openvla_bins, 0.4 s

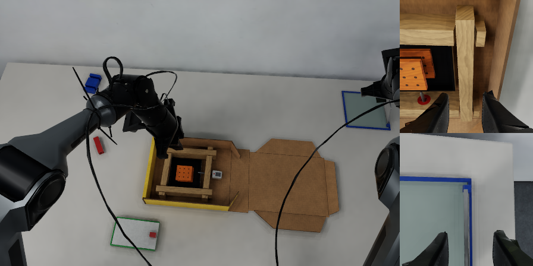R 495 -101 883, 36 12 92, 93 -10 -35, 31. L -53 20 817, 34 45 82, 8 -89 46, 24. Camera 821, 0 -46 -89

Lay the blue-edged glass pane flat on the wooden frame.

129 130 131 128 128 128 80 128 128 128 128 128 128 62
